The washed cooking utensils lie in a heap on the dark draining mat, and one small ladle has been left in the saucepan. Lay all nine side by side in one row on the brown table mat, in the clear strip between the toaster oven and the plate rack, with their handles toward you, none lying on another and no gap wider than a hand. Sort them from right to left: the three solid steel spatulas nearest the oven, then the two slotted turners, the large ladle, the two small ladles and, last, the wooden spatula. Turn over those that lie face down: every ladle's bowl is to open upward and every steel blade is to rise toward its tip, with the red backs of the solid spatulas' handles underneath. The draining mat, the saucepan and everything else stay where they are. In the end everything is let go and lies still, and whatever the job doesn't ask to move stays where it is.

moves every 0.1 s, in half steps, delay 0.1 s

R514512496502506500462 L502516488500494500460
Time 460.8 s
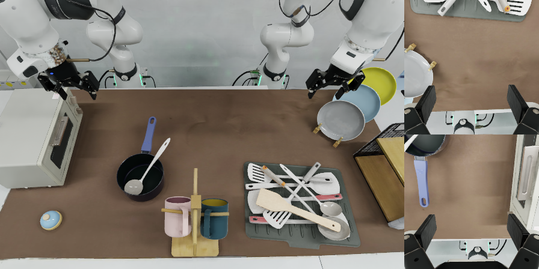C555 R406641378502599510400502500087e400585489 L596640381497600505400497500087e604587496

R528522491504514498462 L505534476502488502460
R565554480508532498462 L511578442502470504460
R599582468512546496479 L516616412504456506468
R627606457514558494495 L521648390506444508485
R639620451516564494500 L519664380508438510491
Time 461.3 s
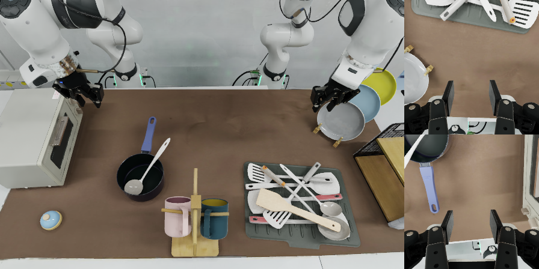C555 R415648376504599513401502516049e402587485 L598650374496600505401497487043e604589490

R641622449516566494500 L519666374508436512500
R639620449516568494500 L517658370506436512500
R635610453514562494500 L517648368504438512500
R633602455512556494500 L515640366504440512500
R623588463508538496500 L511626368502454510500
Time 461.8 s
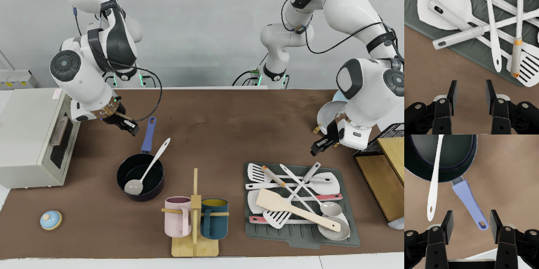C555 R441672369514597520416501555049e407592472 L602682354489599507413494451038e606600469

R617578469504524498500 L507614368502466508500
R593556476502514498500 L503584386500480506500
R572536482500508498500 L498558404500486504500
R542514485500506496500 L498528434498492504500
R522500485498506496500 L497504460500494504500
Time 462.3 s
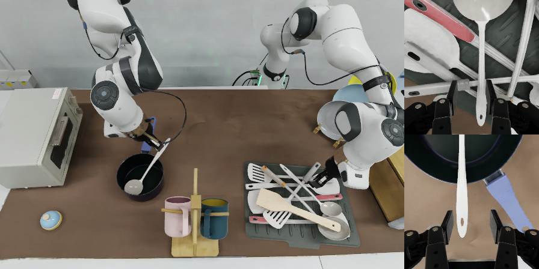C555 R459687367516596521423499564049e412598464 L604703336486599506422493438038e607616451

R512492486498506496500 L496490480500494504500
R510492488 L496484488500494504500
R510492490 L496486492500494504500
R508494490 L496492494502494504500
R506496492 L498496496502496504500
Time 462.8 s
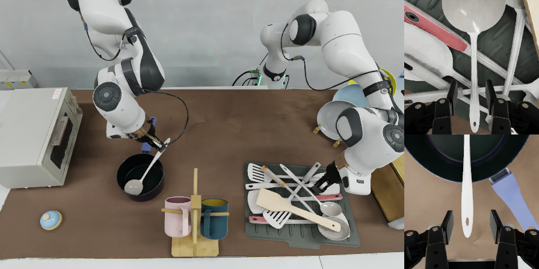C555 R460687366517596521424500565049e413598463 L604703333486599505423492437038e607620448

R504498494 L500500494
R502500496 L500504494
L500504496
L500504498
hold
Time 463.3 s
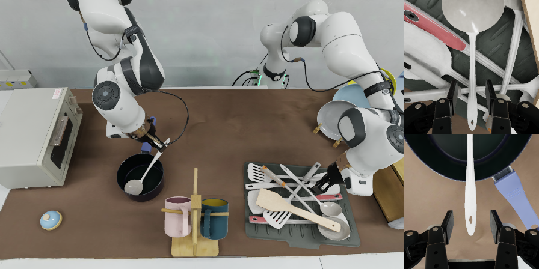C555 R461686365519596520425501566049e413598463 L604703332484599506424492436038e608621448

hold
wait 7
R502510504 L498510502
R506522506 L496522502
R510544510 L492540502
R516566516 L490558502
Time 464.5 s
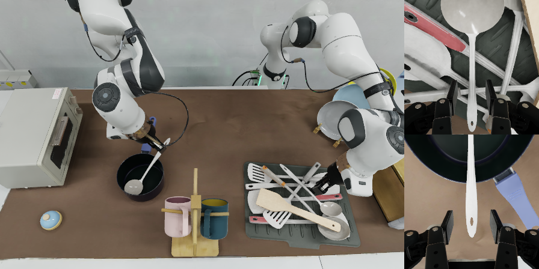C555 R461687364519596520425501566049e413599463 L604704332484599506424492436038e608621447

R518568520 L488560500
R515564524 L486556500
R511544522 L486540500
R508526520 L488526500
R504512516 L490514500
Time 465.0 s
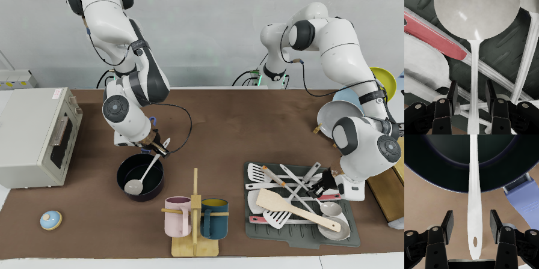C555 R463698366518596521426500567049e414600461 L603712332484598507424492435038e608623446

R502504514 L490508500
R502502514 L490508500
R502502514 L490508500
R502502514 L492506502
R502502514 L494502502
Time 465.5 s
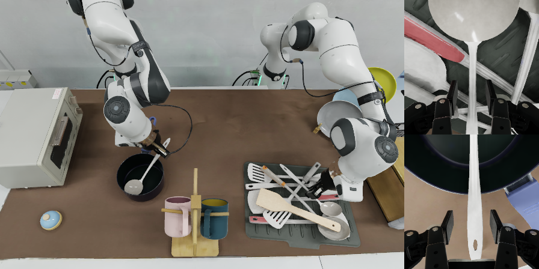C555 R464699366518596521426500567049e414600461 L603714332484599506424492435038e607624446

R500498512 L498498504
R498494510 L500496504
R496492508 L500494504
R496492506 L500494504
R498494502 L500496504
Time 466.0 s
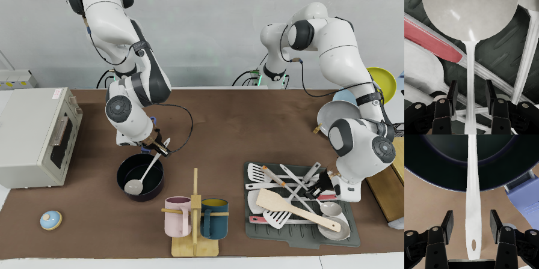C555 R464699367518596520425500567049e414600462 L602714332484599506424492435038e607623446

hold
hold
R500504498
R500504498
R500504496
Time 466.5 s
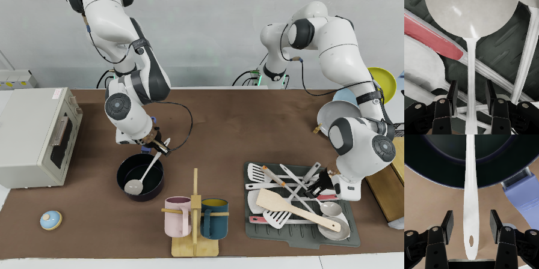C555 R464699368518596520425501566049e414599463 L602714332484599506424492436038e607623446

R500502496
R500502496
R500502496
R500502496
R500502496
R500502496500498500460 L502500498498500500461
R500502496500498500460 L502500498498500500461
R500502496500498500460 L502500500498500500462
R500502496500500500469 L502500502500500500478
R500502496500500500481 L500498502500500500490
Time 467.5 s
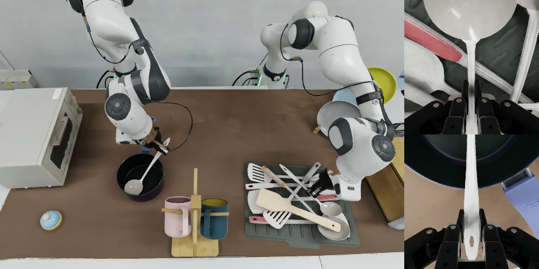C555 R464699368518596520425501566020e414599463 L602714332484599505424491436010e607623446

R500502496500500500481 L500498502500500500490
R500502496500500500481 L500498502500500500490
hold
hold
hold
hold
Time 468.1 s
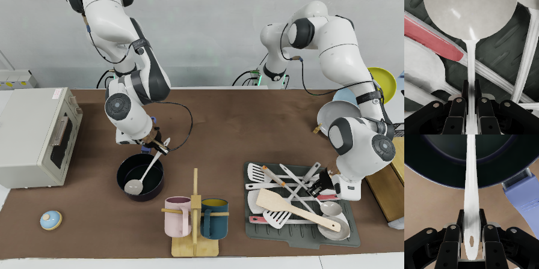C555 R464699368519596520425501566020e414599463 L602714332484599505424491436010e607622447

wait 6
R500492498 L500494498
R500480500 L500486498
R502448502 L500458500
R504414506 L500430500
R504382514 L500404516
R499362526 L501386530
R489354544 L503400538
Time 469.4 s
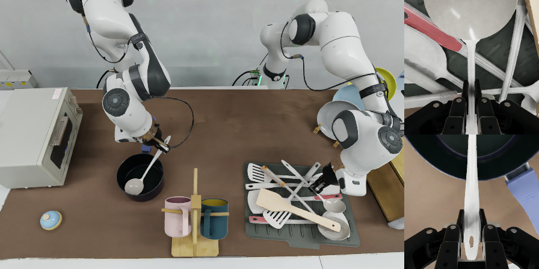C555 R466688366519596520423502564020e414598464 L602702333484599504423490437010e607618450

R481352560 L503420540
R476376563502504504490 L503458534
R477402561502504504490 L501486524
R481440550504504504490 L502504514
R485466542504504504490 L502508508
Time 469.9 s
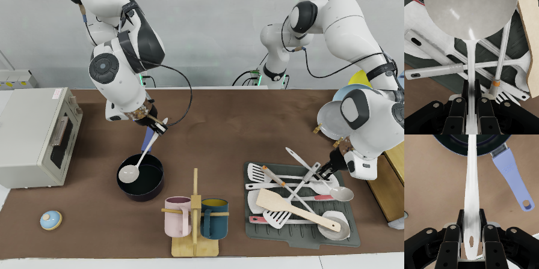C555 R464670370520596519423503564020e412595469 L602691338484599503423489437010e607612455

R489482536504506504490 L502508506
R489486534504506504490 L502504502
R489486534504506504490
R489488534504504504490
R491486530504504504490
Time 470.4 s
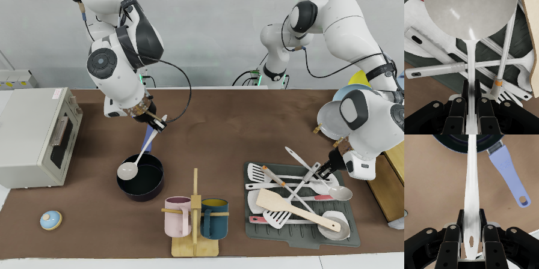C555 R464668371520596520424502564020e411594471 L602692339484599504423490437010e607611455

R491488526
R494490518 L504500498
R496496510 L504500496
R498502504 L504500496
R500506498 L504500496
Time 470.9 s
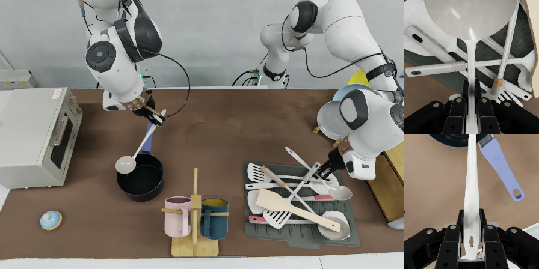C555 R463666375519596521425501566020e411592473 L602692339484599505424491436010e607611455

R500506494 L504500496
R502504492 L504500496
R502502492 L502500496
R502502492
R504502492
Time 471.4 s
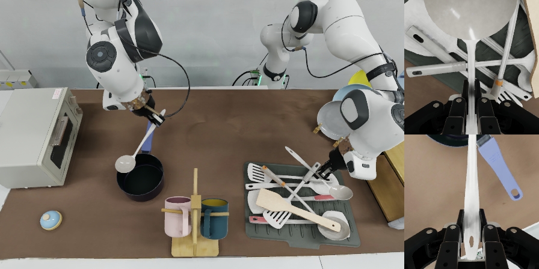C555 R462666376519596521425500566020e410592474 L602692339484599505424491436010e607611455

R504502492 L500502498
R504502492 L500504498
R504502492
R504502492
R502502494
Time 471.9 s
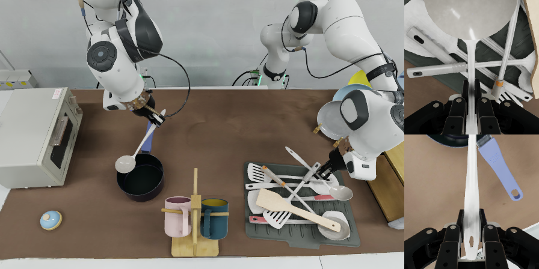C555 R462666375518596521425500566020e411592474 L602692339484599505424491436010e607612455

R502502494
R500502494
R500500496
R500498496
hold
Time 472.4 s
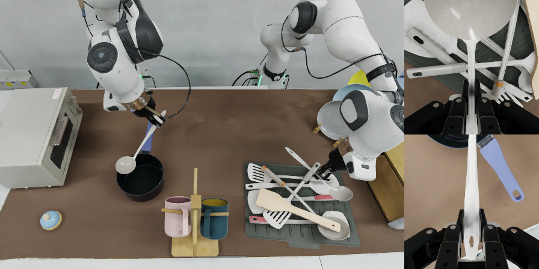C555 R462667375518596521425500566020e411592473 L602692338484599505424491436010e607612455

hold
hold
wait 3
L498502518500504500490
L495504534498506500490
L488510582498518498490
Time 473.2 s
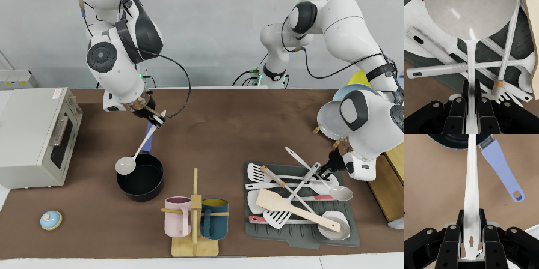C555 R463666374519596520425501566020e411592473 L602692339485599505424491436010e607611456

L483512628496528496490
L476512673494538496490
L473508705492542496490
L473508725492544496490
L472512733492544496490
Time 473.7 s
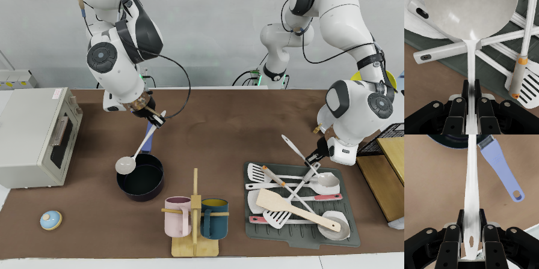C555 R462666374518596521425500566020e411592473 L599696356488599506414493449010e605600469

L473516731492546496490
L475520727490546496490
L477524722490546494490
L477524718488546494490
L479526712488544494490
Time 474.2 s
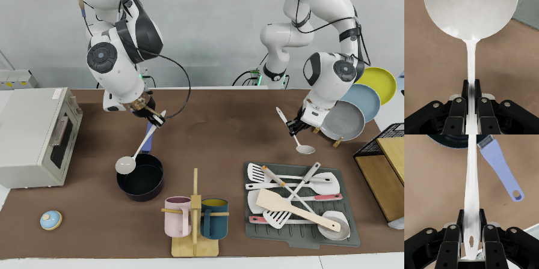C555 R462666375518596521425500566020e411592473 L593699392492599507404494474010e604587498

L481528704488542494490
L488548672488534496490
L493568640488528496490
L500588598490518498490
L502600568492512498490
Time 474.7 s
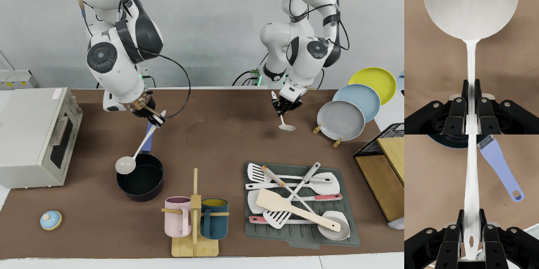C555 R462666375518596521425500566020e411592473 L589706421496600505400496494010e604586523

L503588544494508498490
L503572528496506500490
L502552518498506500490
L500538512
L500526510
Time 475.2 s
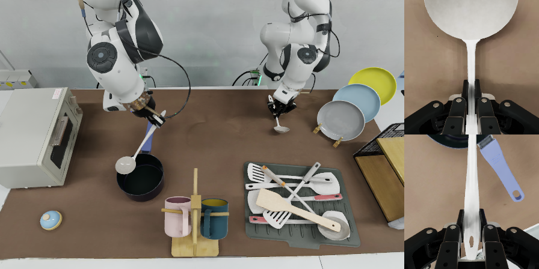C555 R462666375518596521425500566020e411592473 L590718427497600502400497496010e604586523

L500520510
L500514510
L500512510
L500512512
L500512512
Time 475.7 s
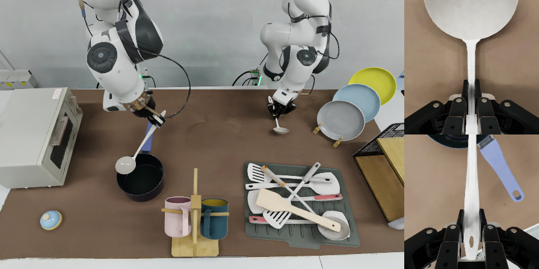C555 R462666375518596521425500566020e411592473 L589719427497600503400497497010e604585521

L500512512
L502510510
L502504506
hold
hold
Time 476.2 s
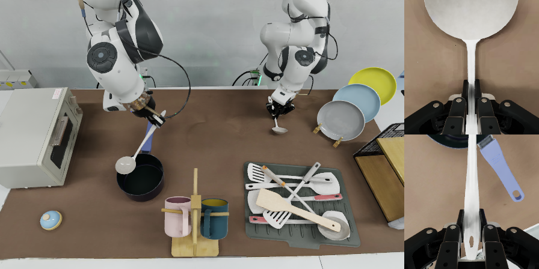C555 R462666375518596521425500566020e411592473 L589721428497600502400497499010e604585521

hold
hold
hold
hold
hold
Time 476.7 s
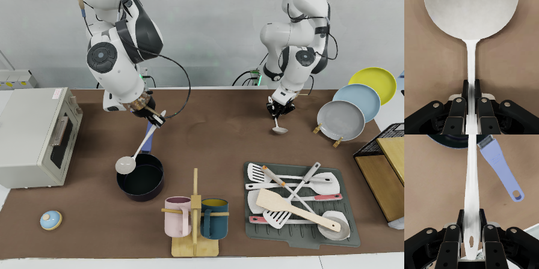C555 R462666375518596521425500566020e411592473 L590721428497600502400497499010e604585521

hold
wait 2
L500496500500500500540
L500496500500500500540
L500496500500500500540
L500498500500500500532
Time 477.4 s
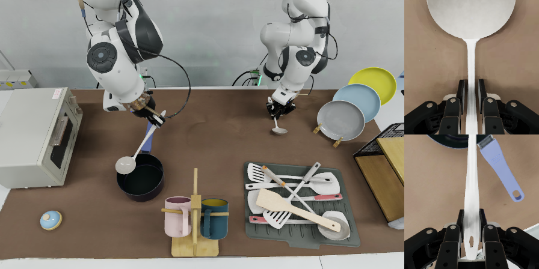C555 R462666375518596521425500566020e411592473 L590721428497600502400497498027e604586521

L500500500500500500519
L500500502502500500505
hold
hold
hold
hold
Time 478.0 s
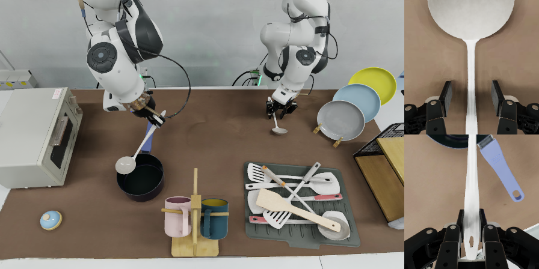C555 R462666375518596521425500566020e411592473 L590721428497600502400497498052e604586521

hold
hold
hold
L500496498
L500492498
L500458496
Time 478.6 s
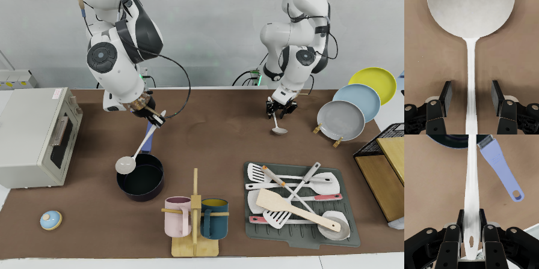C555 R462666375518596521425500566020e411592473 L589721428497600503400497498052e604586523

L500422496
L501396478498512498500
L501386462496522496500
L502404428496540492500
L504428402498554488500
